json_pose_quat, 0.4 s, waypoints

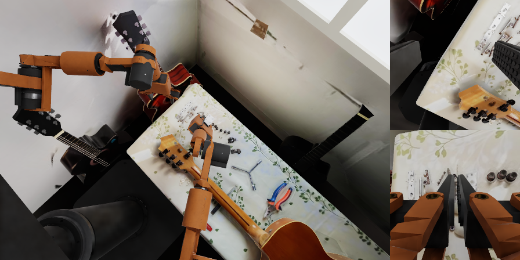R 537 31 44, 42 29 -86, 6 -95 -29, 3. L 464 181 122, 0 0 -100, 56 -83 0, 72. Camera 318 -137 979, 17 17 -97, 70 -71 0
{"right": {"position": [0.537, 0.031, 0.044], "rotation": [0.152, -0.964, 0.003, -0.220], "gripper": 0.003}, "left": {"position": [0.464, 0.181, 0.122], "rotation": [0.002, -0.956, -0.293, -0.001], "gripper": 0.072}}

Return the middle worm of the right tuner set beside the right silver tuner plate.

{"right": {"position": [0.535, 0.032, 0.039], "rotation": [0.152, -0.964, 0.002, -0.220], "gripper": 0.000}, "left": {"position": [0.464, 0.183, 0.121], "rotation": [0.005, -0.956, -0.293, 0.000], "gripper": 0.073}}
